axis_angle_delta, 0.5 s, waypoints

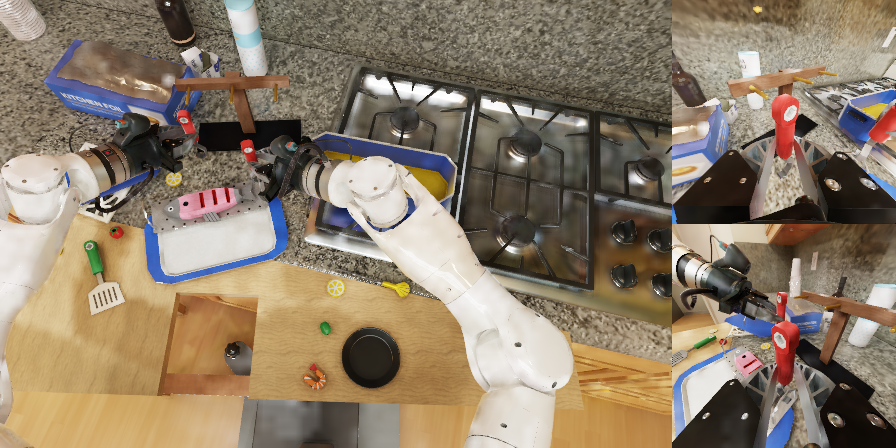R 599 124 152, 42 81 -40, 89 -47 -1, 20. L 659 269 149, 72 -53 -45, -58 -82 4, 20. Camera 174 -56 849, 40 2 -92, 5 -100 0

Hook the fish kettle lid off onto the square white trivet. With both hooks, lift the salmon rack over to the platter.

right position: 0.1 -0.1 0.0; rotation: 0.05 0.04 -1.00 0.5; gripper: 0.7
left position: 1.5 0.1 -0.1; rotation: 0.19 -0.93 -0.33 0.2; gripper: 0.9
